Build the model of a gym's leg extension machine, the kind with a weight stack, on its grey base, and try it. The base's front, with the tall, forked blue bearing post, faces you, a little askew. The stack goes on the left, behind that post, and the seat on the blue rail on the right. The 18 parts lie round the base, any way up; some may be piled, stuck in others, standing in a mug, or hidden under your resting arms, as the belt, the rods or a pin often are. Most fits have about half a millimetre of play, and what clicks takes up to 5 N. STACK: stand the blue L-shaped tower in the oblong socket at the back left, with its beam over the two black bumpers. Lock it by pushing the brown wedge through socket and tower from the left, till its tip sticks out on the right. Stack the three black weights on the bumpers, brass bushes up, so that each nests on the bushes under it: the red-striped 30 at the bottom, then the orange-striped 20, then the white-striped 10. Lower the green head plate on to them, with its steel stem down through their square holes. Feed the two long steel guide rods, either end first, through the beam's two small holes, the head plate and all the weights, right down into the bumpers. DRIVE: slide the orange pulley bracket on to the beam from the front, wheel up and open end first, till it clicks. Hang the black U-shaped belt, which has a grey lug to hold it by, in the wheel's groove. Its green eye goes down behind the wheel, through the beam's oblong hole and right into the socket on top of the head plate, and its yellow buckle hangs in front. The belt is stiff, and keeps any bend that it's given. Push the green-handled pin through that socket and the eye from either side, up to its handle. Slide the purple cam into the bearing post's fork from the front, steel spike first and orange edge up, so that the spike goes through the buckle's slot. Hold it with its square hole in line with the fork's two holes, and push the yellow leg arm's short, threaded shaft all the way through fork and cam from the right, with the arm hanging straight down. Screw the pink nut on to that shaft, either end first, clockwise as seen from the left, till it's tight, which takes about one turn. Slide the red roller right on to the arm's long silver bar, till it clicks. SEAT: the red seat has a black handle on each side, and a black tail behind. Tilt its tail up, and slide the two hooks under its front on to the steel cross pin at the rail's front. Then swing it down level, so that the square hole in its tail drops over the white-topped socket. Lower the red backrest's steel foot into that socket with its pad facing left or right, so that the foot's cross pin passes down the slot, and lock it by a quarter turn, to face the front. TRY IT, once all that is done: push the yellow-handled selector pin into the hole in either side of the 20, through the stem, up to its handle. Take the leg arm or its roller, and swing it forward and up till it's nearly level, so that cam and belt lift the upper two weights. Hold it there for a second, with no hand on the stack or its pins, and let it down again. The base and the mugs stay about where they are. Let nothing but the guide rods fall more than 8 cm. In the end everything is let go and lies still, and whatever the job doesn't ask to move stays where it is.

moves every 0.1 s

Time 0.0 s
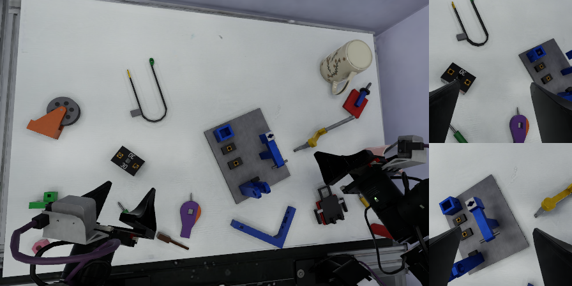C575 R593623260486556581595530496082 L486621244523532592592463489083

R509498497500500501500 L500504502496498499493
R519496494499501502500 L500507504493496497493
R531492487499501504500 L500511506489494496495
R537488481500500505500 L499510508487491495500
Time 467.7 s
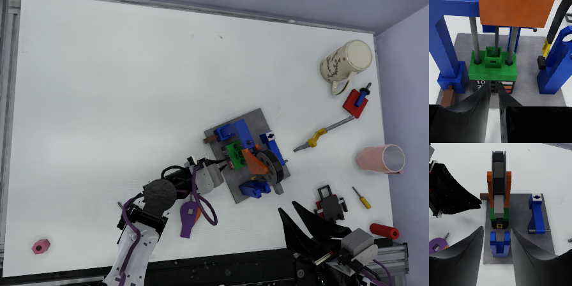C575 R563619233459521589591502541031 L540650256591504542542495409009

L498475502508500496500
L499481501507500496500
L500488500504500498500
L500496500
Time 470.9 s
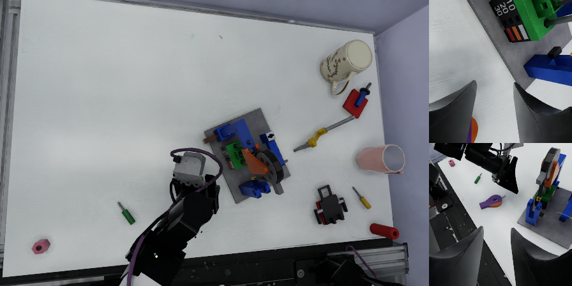C575 R584596201415520549552514584031 L531661242549563560584446488043

L465515479483478514500
L462513478484478516500
L459511477486477517500
L455509476487477518500
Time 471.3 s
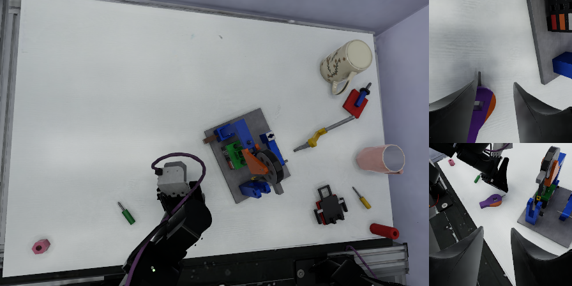C575 R584597201415521549552514584031 L521664235529576558589456513043

L453507475488477519500
L463504481491483516500
L462502480493484516500
L459500479494483517500
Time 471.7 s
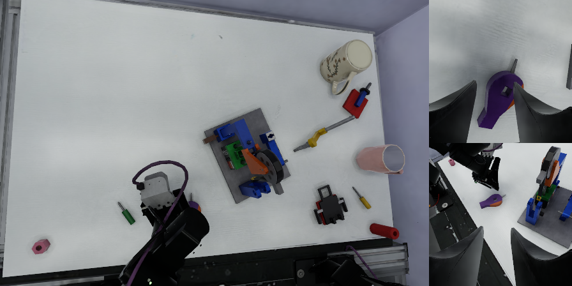C575 R584597201415521549552514584031 L512666230513583555589466530043

L463498482495486516500
L459497480495485518500
L456496479495485519500
L458494480496487519500
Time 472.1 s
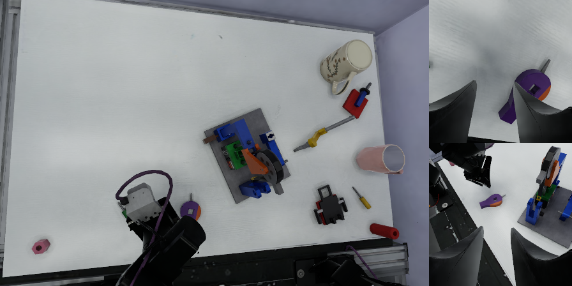C575 R584597201415521549552514584031 L501667223495586551587479545043

L460491482498488518500
L464490484499490517500
L468490486499491516500
L471490488499493515500
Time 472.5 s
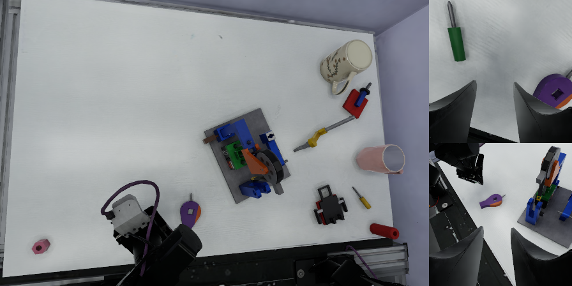C575 R584597201415521549552514584031 L494666219482586548583487554043

L474490491499494513500
L478490493499496512500
L481490494500497511500
L482490494500497511500
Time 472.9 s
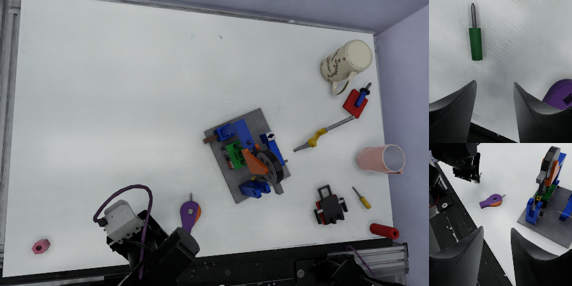C575 R584597201415521549552514584031 L490665217476585547581492558043

L481490495500497511500
L481489494500498511500
L483489495500498511500
L485490496500499510500
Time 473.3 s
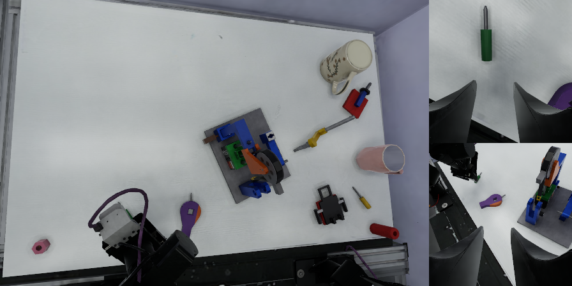C575 R584597201415521549552514584031 L488665216472584546580494560043

L488491498500500509500
L489491499500500508500
L490491499500501508500
L490492499499501508500
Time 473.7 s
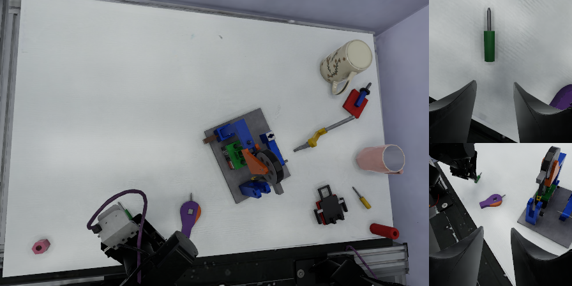C575 R584597201415521549552514584031 L487664216470583547580495560043

L491493499499501507500
L493497498498501506500
L495500497498501505500
L497501497498501503500
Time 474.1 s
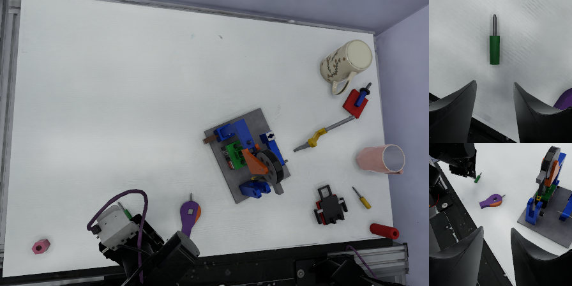C575 R584597201415521549552514584031 L485662216466582546580499560043

hold
hold
hold
hold
L499506504
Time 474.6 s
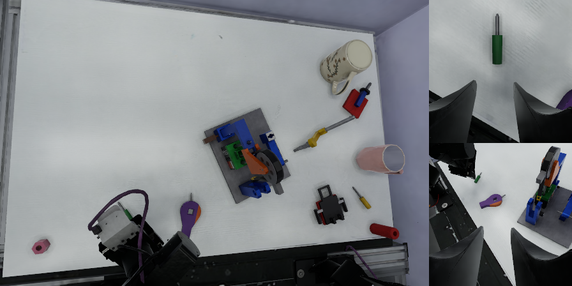C575 R584597201415521549552514584031 L485662215466582546580500560043

L497513507500499499500
L495519508
L494523508
L495524505
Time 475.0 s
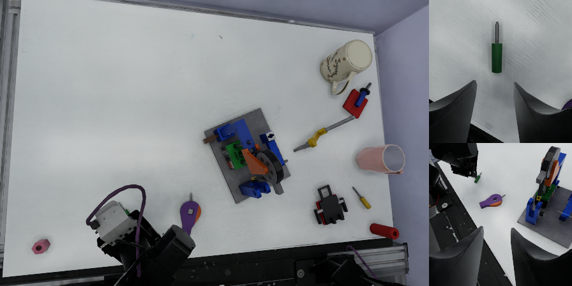C575 R584597201415521549552514584031 L483665217465582546580500561043

L497521505
L498519504
L498518503
L498517501
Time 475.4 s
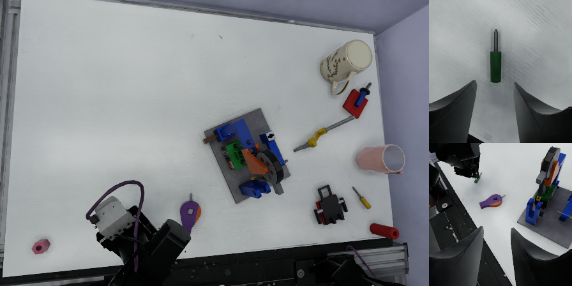C575 R584596201415520549552514584031 L482667219464581547580500560043

L498518501
L498519501
L498517500
L500515499
